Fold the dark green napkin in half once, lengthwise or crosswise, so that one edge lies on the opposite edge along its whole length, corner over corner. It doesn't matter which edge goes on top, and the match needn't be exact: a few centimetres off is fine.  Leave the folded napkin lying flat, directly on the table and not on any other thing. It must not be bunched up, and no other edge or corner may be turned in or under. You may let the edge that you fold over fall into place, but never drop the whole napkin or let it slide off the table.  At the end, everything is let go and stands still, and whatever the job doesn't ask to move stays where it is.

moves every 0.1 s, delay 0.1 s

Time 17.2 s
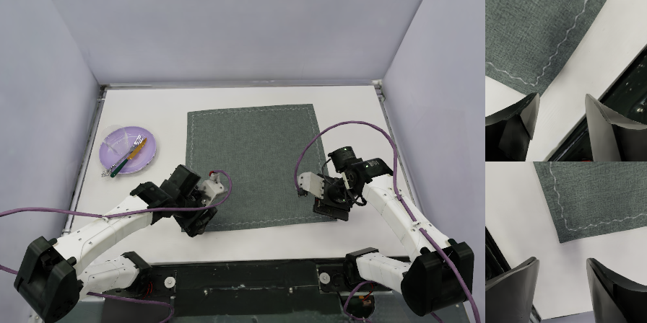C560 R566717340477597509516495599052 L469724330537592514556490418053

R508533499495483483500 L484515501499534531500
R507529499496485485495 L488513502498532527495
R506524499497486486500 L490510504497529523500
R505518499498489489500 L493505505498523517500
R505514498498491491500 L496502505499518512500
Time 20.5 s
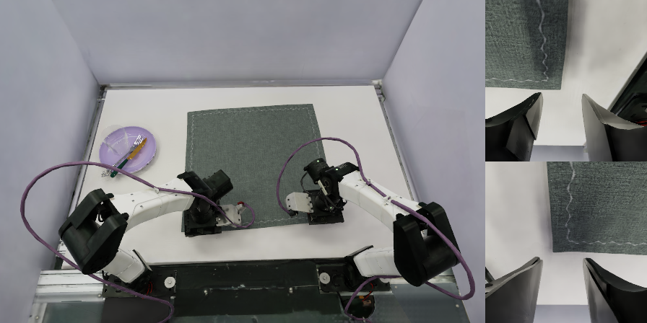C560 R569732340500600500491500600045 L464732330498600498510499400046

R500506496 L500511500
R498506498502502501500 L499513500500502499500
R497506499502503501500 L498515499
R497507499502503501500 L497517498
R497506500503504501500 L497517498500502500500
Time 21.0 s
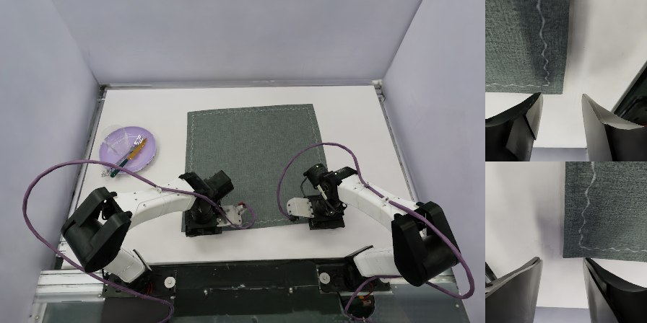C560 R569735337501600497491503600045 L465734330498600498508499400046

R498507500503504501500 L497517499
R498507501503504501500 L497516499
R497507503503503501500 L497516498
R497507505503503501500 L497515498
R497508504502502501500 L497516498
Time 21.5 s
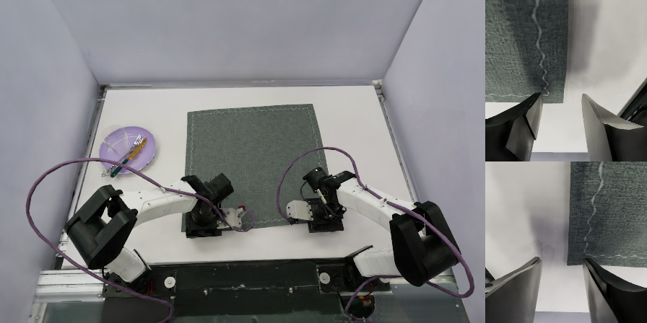C560 R569738336501600498493502600045 L465737330498600498506498400046

R498509504 L497516498
R498509503 L496515497
R498509503 L496515497
R498510503 L497515497
R498509504 L497516497
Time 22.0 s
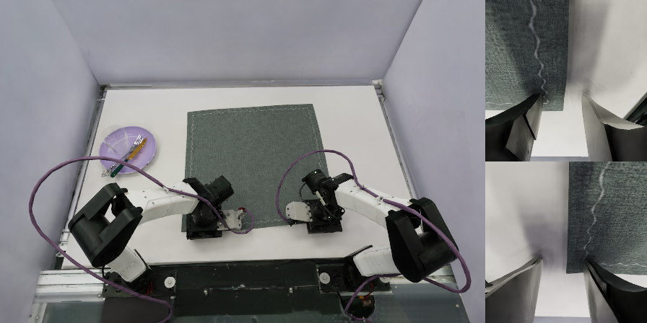C560 R569741336501600498493502600045 L465740331498600499506499400046

R500500500500500500500 L500500500
R500500500
R500499500
hold
R499501501 L501502501
R499502501 L501504500
R499502501501500500460 L501503500500500499460
R499502501501500500460 L501503500500500499460
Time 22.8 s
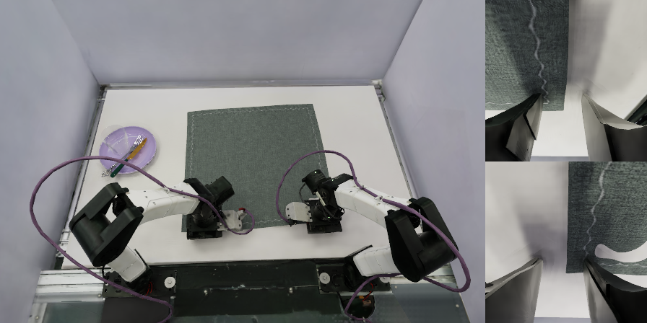C560 R569741336501600499493501600038 L465740331497600499506499400039

R499502500500500501469 L500503499500500499468
R499502498499500501492 L500504498499500499492
R499502498499500501492 L500503498499500499492
R499502498499501501492 L500504498499499499492
R499502498 L500503498
R499502498 L500503498
R499502498 L500503498
R499502498 L500503498
R499502498 L501503498
R499502499 L501503497
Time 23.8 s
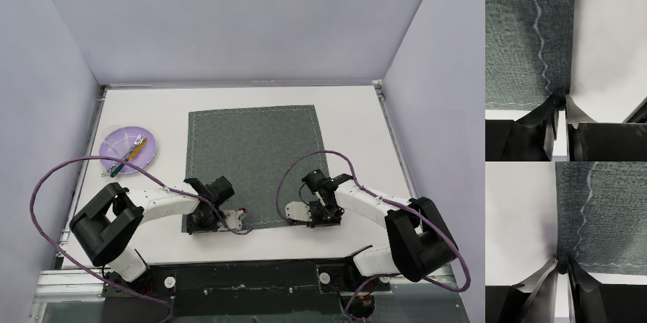C560 R569741337501600500493500600009 L465740331497600499505500400009

R499502498 L500503497
R499502498 L500503498
R499502498 L500503498
R499502498 L500503498
R499502498 L500503498
R499502498 L500503498
R499502498 L500503498
R499502498 L500503498
R498502498 L500503498
R498502498 L500502498
R500491499 L498492498
R503480499 L497481498
R503462499500501501492 L496463498500500500493
R502445500501501501492 L497445499502499500493
R502431500504501501492 L496428500504499500493
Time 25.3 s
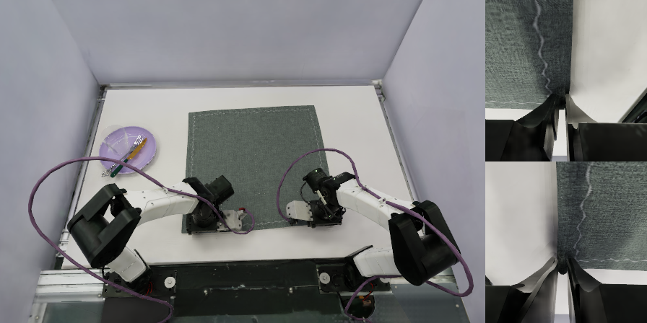C560 R569737336500600499493501600009 L465737331498600499505499400009

R503425497505501501492 L496421498506499501493
R504424494507501501492 L493420496508499502493
R504424492509501500492 L491420494511500504493
R505424493512501499492 L489421495514500505493
R505425495515501499492 L487421497517500506493
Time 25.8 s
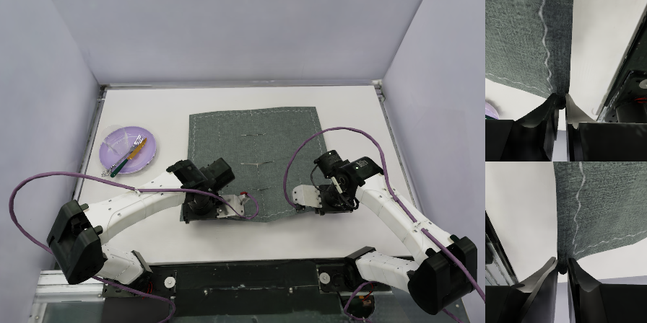C560 R569710337497599510495489599009 L467711331501600508506508400009

R504426504518501499492 L486422507520499505493
R503427513520501500492 L485424516523499505493
R501435530519501500492 L485431532522499504493
R500443543517500500492 L486439544520499504493
R498460551513500500492 L488456551515500504493
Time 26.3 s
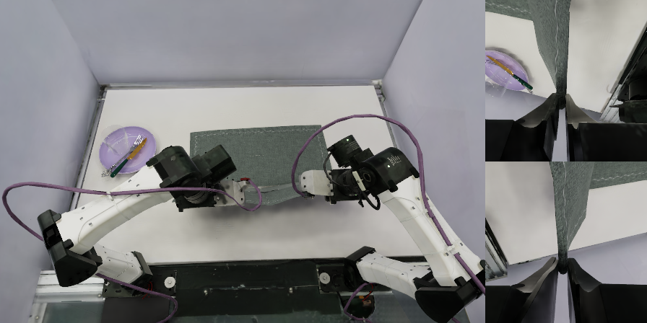C560 R570684341498595531496469595009 L466685335499596529506529404009

R497472554510499500492 L490470555511501504493
R496479553509498501492 L491479551508502504493
R496484553508498502492 L492485551507503503492
R497489552507498502492 L493490550505503502493
R497493553506498501492 L493495549504504502493
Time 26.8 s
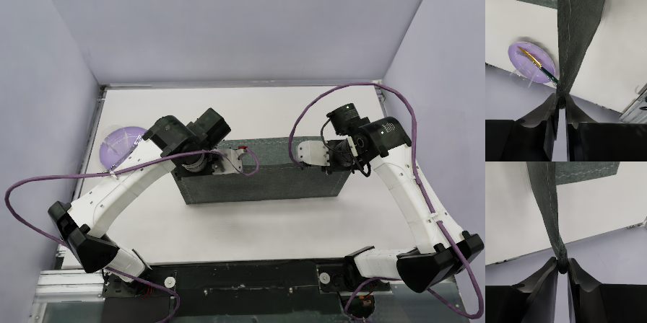C560 R569679358499594534496466594009 L464678354496593536508536407009

R497498552505498501492 L494500548502504502493
R497504550502499501492 L494504546500504501493
R498507549501499501492 L495507544499503501493
R498507549502499501492 L495509544498503501493
R498507549502499501492 L495510543498503500493
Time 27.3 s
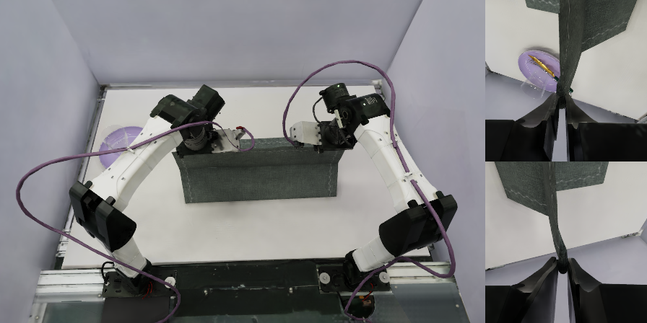C560 R568685375499595530496470595009 L463684371496595532507532406009

R498507546501499501492 L495511542498503500493
R498510546500499501492 L495513541497503500493
R499514545499499501492 L495515540496502500493
R499515542498499500492 L495516538495502500493
R499516540497499500492 L495518534494502500492
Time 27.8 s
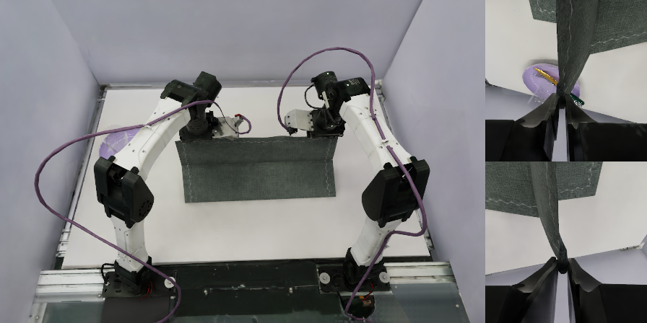C560 R567695390499598522496478597009 L462694386496597524507524403009

R499515534497499501492 L495517528494502500492
R499512527496499501492 L495513522494502500493
R500509520497499501492 L496509516495502499492
R500501514 L496502509496502500493
R499499511499499501492 L495500506497502500493
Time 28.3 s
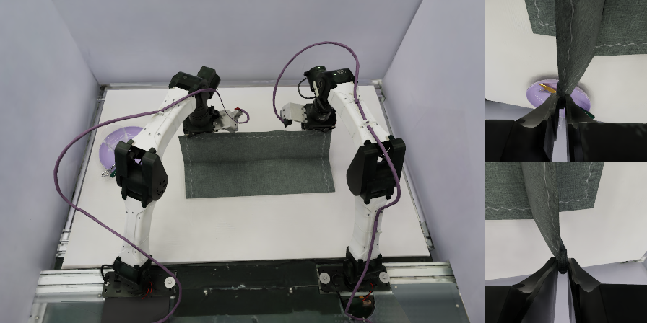C560 R566705402500599515496485599009 L461705398496599516507516402009

R499497510499499502492 L495498505497502500493
R499498512 L495498506497502500493
R500501510499499502492 L495499505497502500493
R499500509 L495500504497502500493
R499498510500499501492 L495499502497501500493
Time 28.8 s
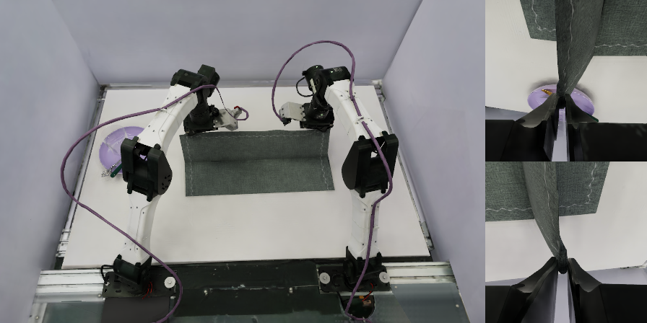C560 R566708405500599512495488599009 L461708401497599512507512401009

R499498509500499501492 L496498504
R499497508 L496497503
R500496506 L496496501
R500493504 L497493500
R500491504 L496491499
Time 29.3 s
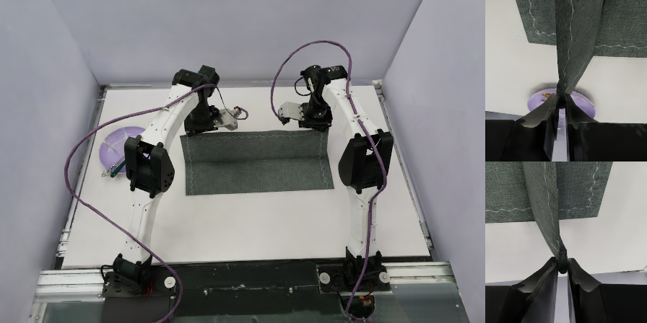C560 R566710407501600510495491599009 L461710402497599510507510401009

R500491504 L496491499
R500491504 L496491499
R500491504 L496491499
R500491504 L496491499
R500491504 L496491499
R500491504 L496491499
R500491504 L496491499
R500492504 L496491499
R500493504 L496491499
R499495503 L496491500
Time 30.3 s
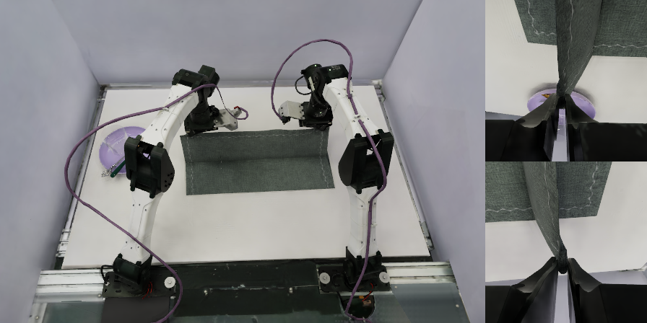C560 R566709407501599510495490599009 L461710402497599510507510401009

R499496503 L496492499
R499497502 L496494499
R499498502 L497497498
L497497498
L497497499
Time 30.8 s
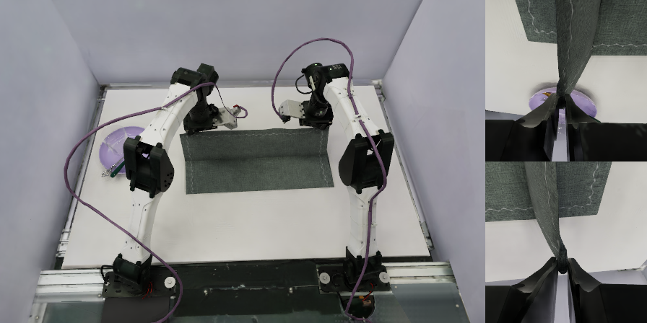C560 R566708408500599511495489599009 L461709403498599511506511401009

R500499502 L497497498
R500499502 L497497499
R500499502 L497497499
L497497499
L497497499
L497497499
L497497499
L497497499
L497497499
L497497499
L498498499
L498499499
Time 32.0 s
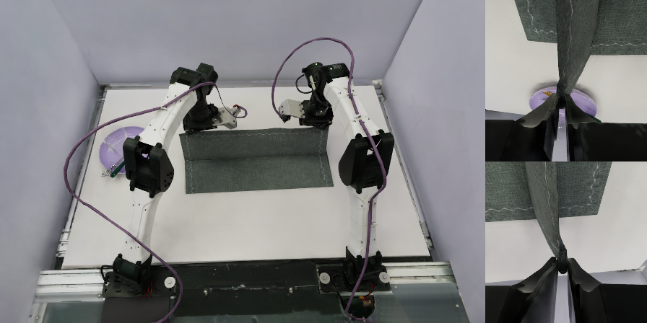C560 R566708408499599511494489599009 L461708403498599511506511401009

hold
hold
hold
R501500500499500500540 L499499499499500500540
R501500500499500500540 L499499499499500500540
R501500499499500500540 L499500499499500500540
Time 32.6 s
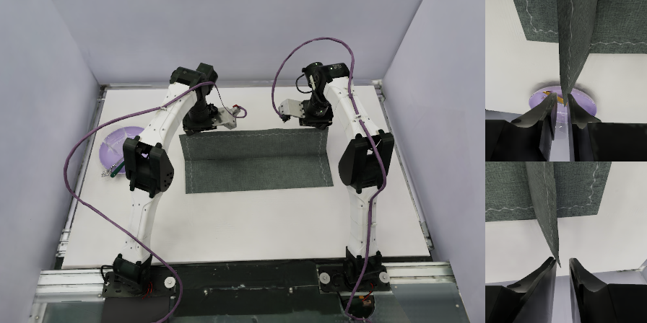C560 R566708408499599512495488599029 L460708402498599510506510401029

R500501497499500500514 L500502500499500500515
R499501496499500500510 L501504500499500500511
R499502496 L502503500499500500505
R499502496 L502504501
R499502496 L502504501
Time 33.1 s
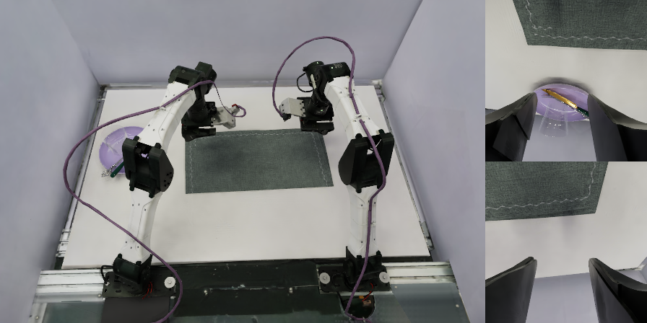C560 R566708409499599512495488599058 L460707402497599510506510401059

R499502495 L502504501
R499494497502500500505 L502496503504500500505
R499487500506500500505 L502489506508500500505
R499476501512500500510 L501478507514500501510
R499463502518500500508 L501465507519500501507
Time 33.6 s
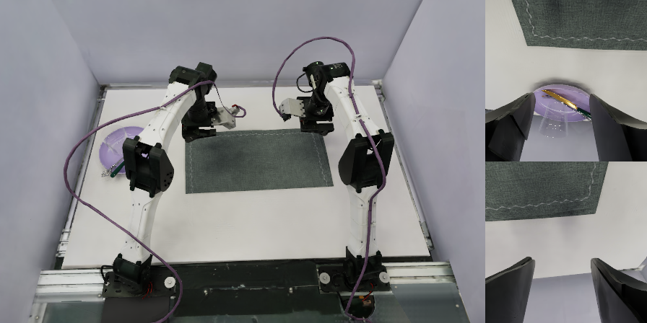C560 R566709409499599512495488599064 L460708402497600509506510401065

R500449502523500501512 L502449507525500501512
R499440503526500501508 L503440508529500500508
R500444502525500500510 L506444505527500500510
R500453501522500499505 L507452503524500500505
R500470501515500499500 L506469505517500500500
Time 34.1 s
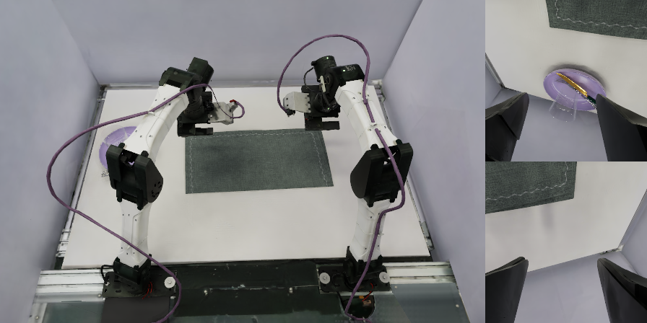C560 R567694408496594533496467594080 L458694402496595530505530405080

R498482502510500499500 L504482506512499500500
R497490503507500499500 L504490506508499500500
R498493501505500498500 L504493504507499500500
R498493500505500498500 L504493503506499500500
R498492500505500498500 L504493503506499500500
